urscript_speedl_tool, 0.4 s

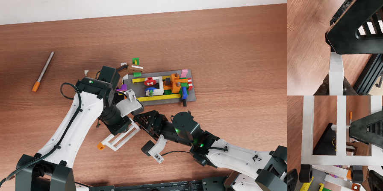R 4 789 178, -85 42 33, -36 -91 21, 78. L -52 773 158, 36 91 -22, 54 -39 -74, 7. Camera 910, 1 94 33, 100 -1 0

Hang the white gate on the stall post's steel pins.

speedl(in_tool([-0.006, 0.001, -0.114, 0.00, -0.03, -0.01]), a=5) # right
rq_move(46) # right
speedl(in_tool([-0.018, -0.029, -0.016, 0.11, -0.02, -0.68]), a=5) # left
rq_move(255) # left
